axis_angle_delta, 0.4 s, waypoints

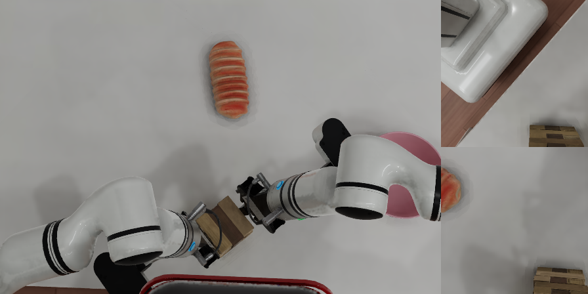R 250 -22 111, 3 35 -94, -74 -62 -26, 0. L 196 44 110, 6 -21 -98, 76 64 -10, 0. Camera 104 15 1061, 25 1 -97, 4 -100 0

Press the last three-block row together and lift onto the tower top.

right position: 0.2 0.2 -0.7; rotation: 0.88 0.04 -0.47 1.2
left position: 0.3 0.3 -0.8; rotation: 0.08 -0.70 -0.71 0.6
